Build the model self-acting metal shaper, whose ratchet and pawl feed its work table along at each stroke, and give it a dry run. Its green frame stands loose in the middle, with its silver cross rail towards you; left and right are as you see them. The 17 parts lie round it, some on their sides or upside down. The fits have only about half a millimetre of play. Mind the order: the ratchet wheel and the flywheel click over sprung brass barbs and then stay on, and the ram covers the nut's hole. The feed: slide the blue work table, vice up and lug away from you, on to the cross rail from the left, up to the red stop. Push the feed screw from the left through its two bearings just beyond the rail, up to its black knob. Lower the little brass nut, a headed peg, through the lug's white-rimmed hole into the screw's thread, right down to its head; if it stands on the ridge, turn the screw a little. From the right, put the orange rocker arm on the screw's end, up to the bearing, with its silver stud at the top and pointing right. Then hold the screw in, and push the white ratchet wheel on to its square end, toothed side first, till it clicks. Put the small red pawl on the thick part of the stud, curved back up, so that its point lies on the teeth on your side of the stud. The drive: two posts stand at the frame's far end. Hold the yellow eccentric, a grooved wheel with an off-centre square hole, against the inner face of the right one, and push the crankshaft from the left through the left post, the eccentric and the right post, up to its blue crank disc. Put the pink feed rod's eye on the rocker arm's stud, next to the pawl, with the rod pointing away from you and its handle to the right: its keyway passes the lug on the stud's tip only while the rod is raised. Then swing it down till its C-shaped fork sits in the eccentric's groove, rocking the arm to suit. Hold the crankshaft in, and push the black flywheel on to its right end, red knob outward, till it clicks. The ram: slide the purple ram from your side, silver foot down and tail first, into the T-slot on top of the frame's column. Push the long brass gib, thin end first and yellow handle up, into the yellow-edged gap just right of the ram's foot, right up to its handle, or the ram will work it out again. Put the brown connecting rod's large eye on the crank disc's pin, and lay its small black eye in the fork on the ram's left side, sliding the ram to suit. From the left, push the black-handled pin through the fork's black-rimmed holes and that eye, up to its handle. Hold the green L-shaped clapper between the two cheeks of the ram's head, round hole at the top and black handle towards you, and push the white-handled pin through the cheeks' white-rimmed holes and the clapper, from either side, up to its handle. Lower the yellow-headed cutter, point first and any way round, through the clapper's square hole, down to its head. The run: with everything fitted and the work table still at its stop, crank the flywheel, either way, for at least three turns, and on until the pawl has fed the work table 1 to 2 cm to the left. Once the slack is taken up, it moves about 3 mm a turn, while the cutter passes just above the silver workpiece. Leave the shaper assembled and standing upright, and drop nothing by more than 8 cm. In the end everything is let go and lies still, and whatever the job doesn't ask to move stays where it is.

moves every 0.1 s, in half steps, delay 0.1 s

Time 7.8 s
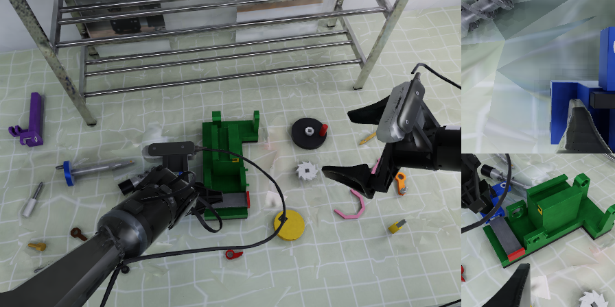C562 R542618312428557540546497589100 L479659305499594534600499507032

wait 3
L500500498
L502498498
L504498499498502502490
L506498499
L506498501
L504502499
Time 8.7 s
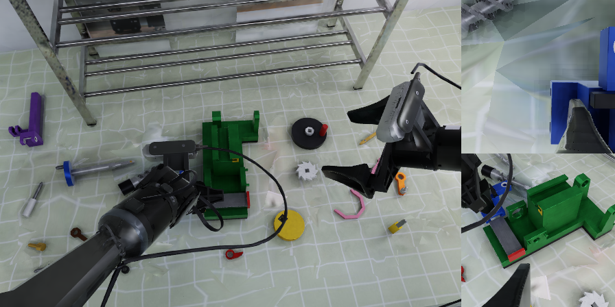C562 R542618312428557540546497589100 L479658305498594534600499507032

L504504499
L504504499
L502504498
L502502498
hold
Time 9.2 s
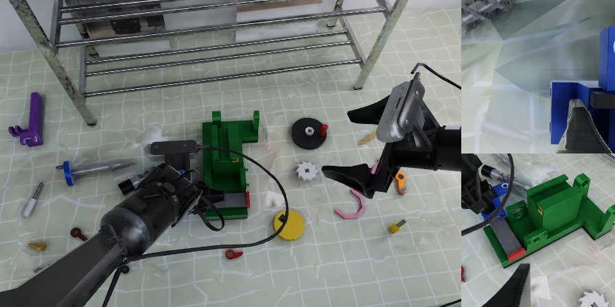C562 R542618312428557540546497589100 L480658305498594533600500506032

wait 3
L502500500
L504500501
hold
L504500501
L504500501
L504500503
L504500501
L506500501
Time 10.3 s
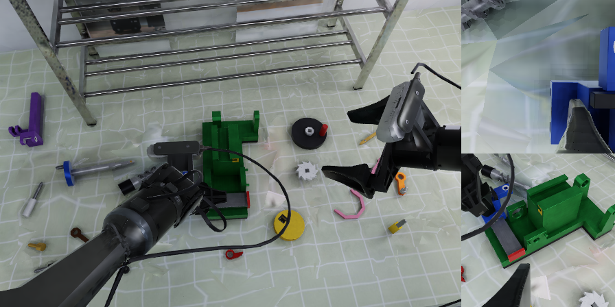C562 R542618312428557540546497589100 L481659305498594533600500505032

L506500501
L506500499
L506500499
L506500499
L506500499
